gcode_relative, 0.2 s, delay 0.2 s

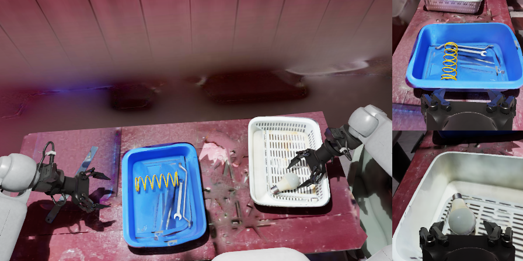R 406 -306 54, -22 53 -82, 97 17 -15, 81. L 379 307 138, 3 -62 -78, -100 -4 0, 88. Camera 66 37 1094, 47 -2 -88, -8 -100 -2

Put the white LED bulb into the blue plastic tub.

T1 G91 G1 X-0.6 Y0.4 Z-1.1 A0.1 B0.0 C-0.5 S40.2
T2 G91 G1 X0.0 Y0.0 Z0.0 A0.0 B0.0 C0.0 S89.0
